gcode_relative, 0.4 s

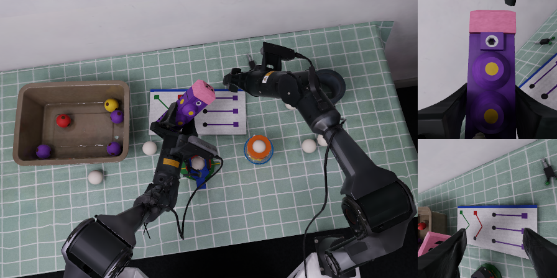R 445 -116 183, 42 39 -82, -9 -88 -47, 65. L 400 37 144, 93 -32 -16, -34 -66 -67, 49. Camera 123 6 1002, 22 -3 -97, -14 -99 0

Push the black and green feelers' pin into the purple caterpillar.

T1 G91 G1 X16.5 Y-22.8 Z-25.4 A-7.3 B-3.6 C3.7 S65.8
T2 G91 G1 X0.0 Y0.0 Z0.0 A0.0 B0.0 C0.0 S38.3
